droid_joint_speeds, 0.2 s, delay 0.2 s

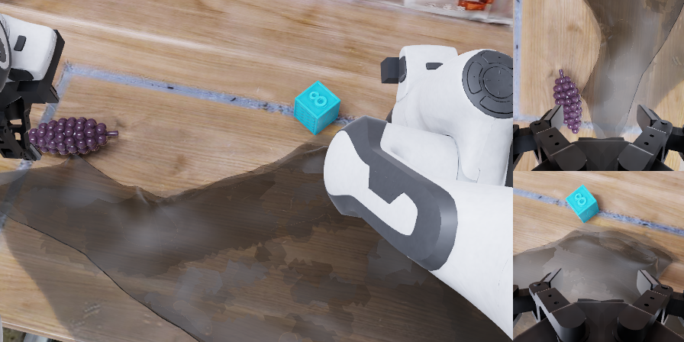R joints 14 17 3 -122 15 157 -57, 623 -53 185, 29 21 -93, 28 -95 -13, 85. L joints 7 13 13 -119 -16 128 70, 547 413 190, 2 -16 -99, -100 -8 -1, 85. Camera 107 11 1045, 45 10 -89, 22 -98 0

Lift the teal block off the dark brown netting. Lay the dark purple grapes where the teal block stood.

[-0.22, 0.45, 0.26, 0.55, 0.00, -0.15, -0.75, 0.00, 0.11, 0.34, -0.01, 0.37, -0.14, -0.08, 0.10, 0.00]
